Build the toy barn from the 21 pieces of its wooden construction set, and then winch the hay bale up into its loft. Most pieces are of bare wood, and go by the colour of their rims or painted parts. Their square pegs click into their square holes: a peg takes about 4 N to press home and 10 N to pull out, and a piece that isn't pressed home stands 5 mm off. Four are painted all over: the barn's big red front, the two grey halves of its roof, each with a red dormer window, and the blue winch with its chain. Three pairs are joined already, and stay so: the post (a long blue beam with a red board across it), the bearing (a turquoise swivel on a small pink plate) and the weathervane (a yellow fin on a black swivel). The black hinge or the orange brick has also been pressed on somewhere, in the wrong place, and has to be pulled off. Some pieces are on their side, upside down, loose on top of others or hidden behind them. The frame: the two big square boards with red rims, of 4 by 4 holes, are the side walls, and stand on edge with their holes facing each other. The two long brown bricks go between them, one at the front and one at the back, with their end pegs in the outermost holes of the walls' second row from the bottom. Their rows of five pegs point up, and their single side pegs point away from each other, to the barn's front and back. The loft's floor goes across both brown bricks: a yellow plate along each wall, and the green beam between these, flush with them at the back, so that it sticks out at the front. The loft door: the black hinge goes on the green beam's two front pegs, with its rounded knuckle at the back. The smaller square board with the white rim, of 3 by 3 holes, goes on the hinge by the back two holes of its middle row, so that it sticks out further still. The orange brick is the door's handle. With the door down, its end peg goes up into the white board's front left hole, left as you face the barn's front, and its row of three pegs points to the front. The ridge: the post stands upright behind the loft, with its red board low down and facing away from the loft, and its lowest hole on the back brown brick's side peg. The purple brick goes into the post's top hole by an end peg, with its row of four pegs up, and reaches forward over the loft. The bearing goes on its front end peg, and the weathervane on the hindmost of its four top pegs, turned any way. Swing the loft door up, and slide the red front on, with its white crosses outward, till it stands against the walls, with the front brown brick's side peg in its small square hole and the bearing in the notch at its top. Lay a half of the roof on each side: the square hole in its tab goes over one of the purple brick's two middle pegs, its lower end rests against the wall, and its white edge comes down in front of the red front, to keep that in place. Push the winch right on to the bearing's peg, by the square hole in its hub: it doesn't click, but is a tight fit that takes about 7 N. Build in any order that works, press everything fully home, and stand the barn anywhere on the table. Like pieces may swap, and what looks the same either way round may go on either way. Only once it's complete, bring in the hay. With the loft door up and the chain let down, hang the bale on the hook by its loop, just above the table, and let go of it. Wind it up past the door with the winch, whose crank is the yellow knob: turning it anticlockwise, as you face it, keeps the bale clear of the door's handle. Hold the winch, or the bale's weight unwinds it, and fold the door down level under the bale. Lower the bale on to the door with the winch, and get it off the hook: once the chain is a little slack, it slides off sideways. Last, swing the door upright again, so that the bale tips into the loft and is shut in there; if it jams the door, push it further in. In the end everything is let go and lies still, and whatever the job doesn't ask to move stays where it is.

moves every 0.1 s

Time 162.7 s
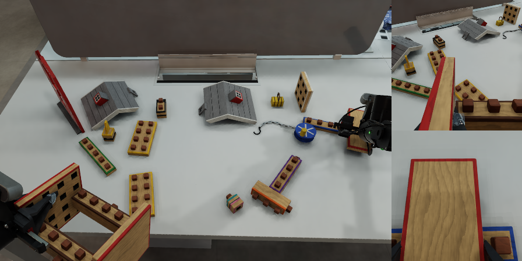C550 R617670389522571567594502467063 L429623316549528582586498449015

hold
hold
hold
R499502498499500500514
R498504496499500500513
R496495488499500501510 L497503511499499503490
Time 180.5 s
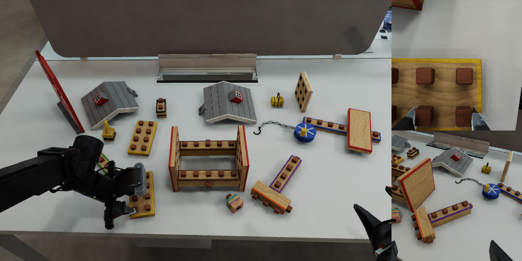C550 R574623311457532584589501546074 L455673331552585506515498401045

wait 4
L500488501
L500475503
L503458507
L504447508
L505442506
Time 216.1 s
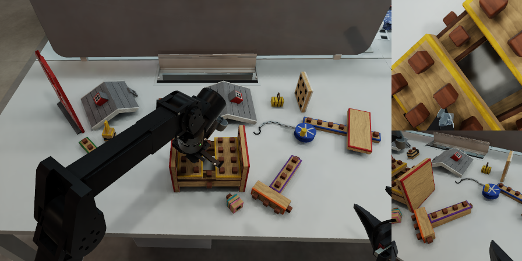C550 R574623311457532584589501546074 L492657358501594534577521440000

L494530485489500504500
L493532484488501505500
L493533483488501505500
L492534482487500505500
L492535480486500505500
L492535481486500505500
L493534481487501505500
L492534481487501505500
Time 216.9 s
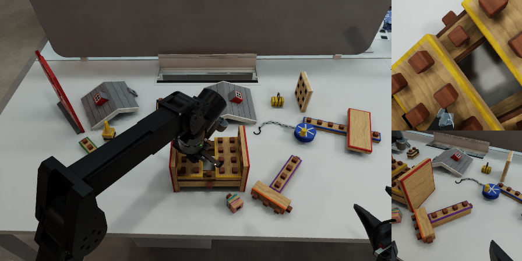C550 R574623311457532584589501546074 L492657359500594534577522440000

L492533481487500505500
L492533481486500504500
L492531481487500504500
L493531481487500504500
L493531481487500504500
L493534481487500504500
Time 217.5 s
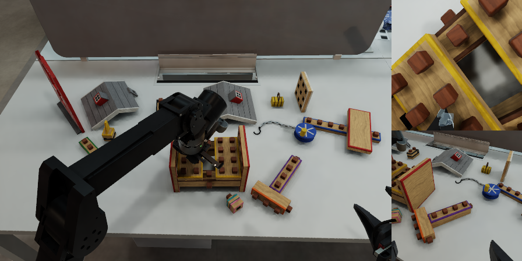C550 R574623311457532584589501546074 L492658358500594534577522440000

L492537481487500504500
L493538481487500504500
L493537482487500504500
L493537482486500504500
L493536482486500504500
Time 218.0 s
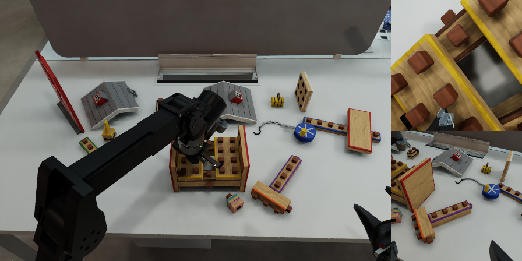C550 R574623311457532584589501546074 L492658358500594534577522440000

L493537481486500504500
L493537481487500504500
L493536482487500504500
L493536482486500504500
L493537481486500504500
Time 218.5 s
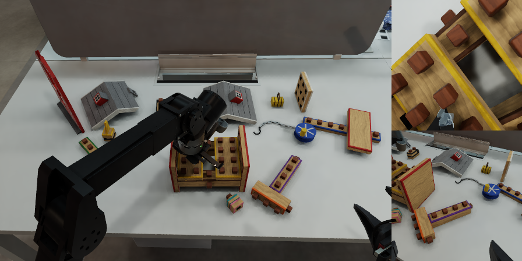C550 R574623311457532584589501546074 L492658358500594534577522440000

L492537481486500504500
L493536482487500504500
L495524487490500503500
L497512492494500501500
L498503496496500500500
L500492501500500499500
L500484501
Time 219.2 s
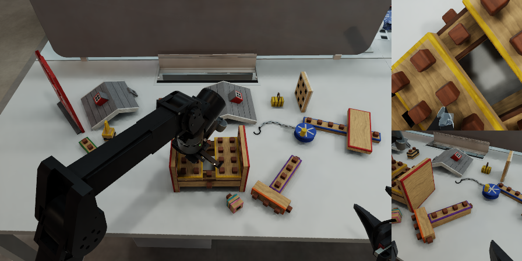C550 R574623311457532584589501546074 L492656359501594534577521440000

L501477501
L499486498
L498501496497500502500
L498507496497500502500
L500506498
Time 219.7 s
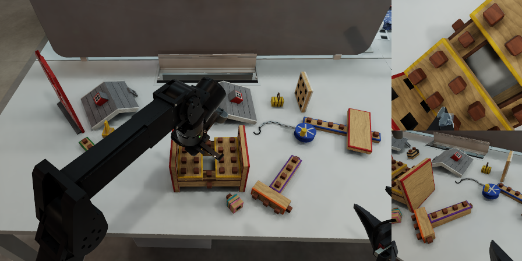C550 R574623311457532584589501546074 L492650359501594535577521440000

L500505499
L500505499
L500504499
L500502499
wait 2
L497490502
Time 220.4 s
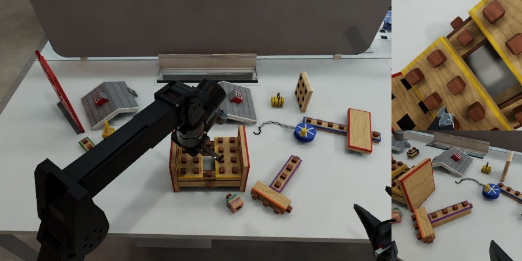C550 R574623311457532584589501546074 L492651359501594534577521440000

L494479504498501500500
L481473508497501498500
L468475510495502498500
L463489513494502497500
L464502512494503497500
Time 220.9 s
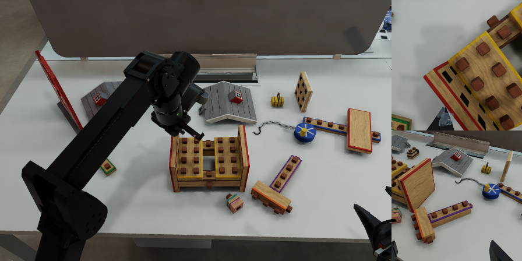C550 R574623311457532584589501546074 L480641365504595530577516438000

L470507510495504496500
L471505510497504495500
L470501512499504493500
L470499512500504493500
L469501510501504494500
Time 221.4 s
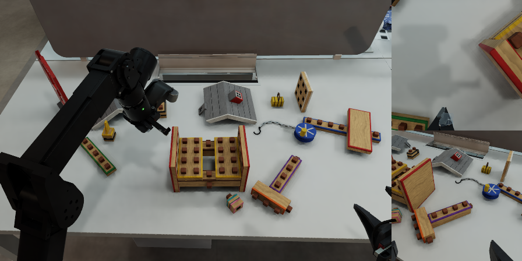C550 R574623311457532584589501546074 L463645370511597523576506435000

L469501508501504494500
L471499509502504493500
L469499508502503493500
L468500506502504493500
L469500504503504493500
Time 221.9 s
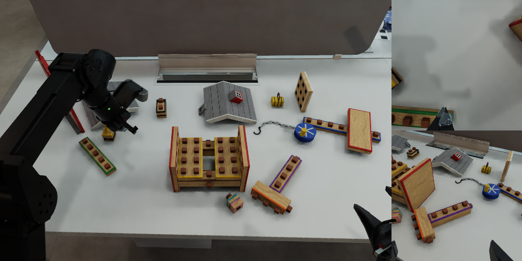C550 R574623311457532584589501546074 L446648373520596522574500433000

L469499503504504493500
L469498502505504492500
L470498502505504492500
L468498500506503493500
L468498499507504493500
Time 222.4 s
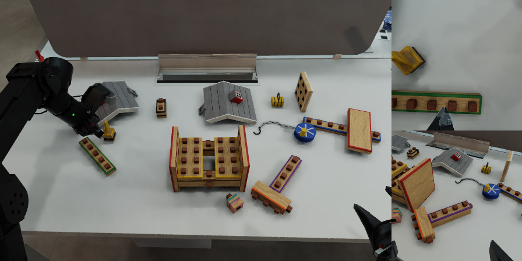C550 R574623311457532584589501546074 L429650372530592525572496430000

L470497499507504494500
L473504499507503494500
L479510498507503495500
L484511499507503495500
L488506501506503496500
